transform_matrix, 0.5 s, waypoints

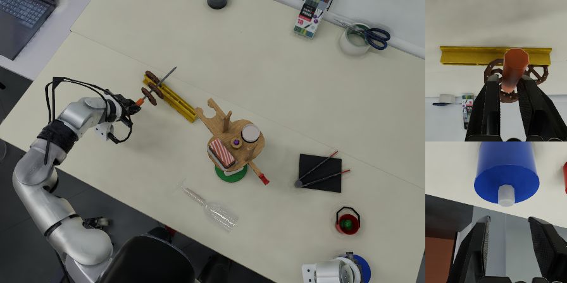R 224 -357 110, 29 -50 -82, 87 49 0, 35. L 361 302 93, 59 -17 -79, 25 97 -2, 14. Camera 106 -58 940, 29 14 -95, 45 -89 0
right matrix: -0.402 0.870 0.287 0.224 0.711 0.494 -0.500 -0.357 -0.577 0.003 -0.817 0.110; gripper: 0.035
left matrix: -0.766 0.254 0.591 0.361 0.186 0.967 -0.175 0.302 -0.615 -0.024 -0.788 0.093; gripper: 0.014

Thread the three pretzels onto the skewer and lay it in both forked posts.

right matrix: -0.401 0.870 0.286 0.224 0.712 0.493 -0.500 -0.357 -0.576 0.003 -0.818 0.110; gripper: 0.036
left matrix: -0.757 0.259 0.600 0.318 0.193 0.966 -0.174 0.343 -0.625 -0.016 -0.781 0.081; gripper: 0.000
